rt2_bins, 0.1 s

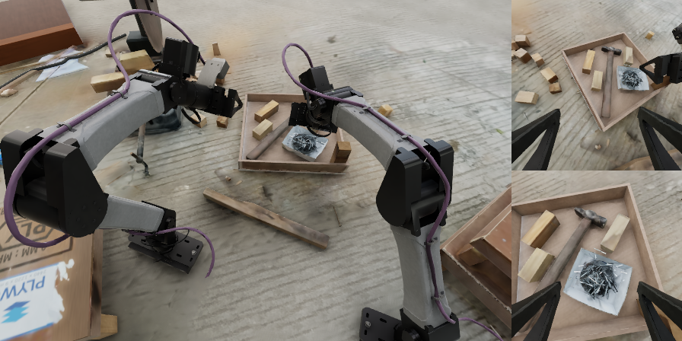R 482 43 151, 61 12 -78, 16 -99 -3, 89. L 358 277 252, 73 -26 -64, -17 -97 19, 89. Camera -118 7 701, 53 20 -82, 36 -93 1

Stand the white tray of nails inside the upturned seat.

0 128 128 128 128 128 128 0 128 128 128 128 128 128 0
